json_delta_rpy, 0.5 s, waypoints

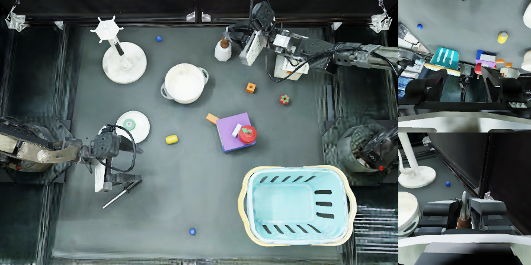R 321 -82 129, 46 82 -35, 87 -49 0, 6. L -50 150 140, -7 -83 -56, 97 7 -23, 59. Camera -120 0 850, 21 0 -98, 0 -100 0

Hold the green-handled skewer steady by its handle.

{"right": {"position": {"x": 0.5, "y": -0.3, "z": 11.1}, "rotation": {"roll": 0.2, "pitch": -0.1, "yaw": -0.1}, "grip": 0.00}, "left": {"position": {"x": 73.5, "y": -79.8, "z": 9.4}, "rotation": {"roll": -2.9, "pitch": -5.6, "yaw": 10.3}, "grip": 0.67}}
